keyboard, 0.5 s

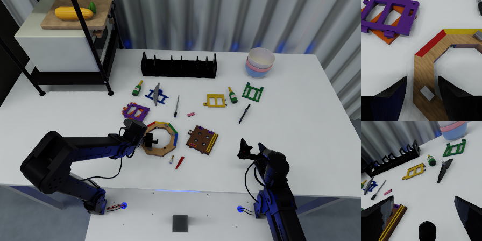R 292 747 396, -15 24 96, 90 44 2, 88. L -165 829 470, 9 77 64, 99 0 -15, 46. Camera 853, 1 83 56, 100 -1 0

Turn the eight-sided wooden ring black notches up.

L> d1 f7 w6 x1
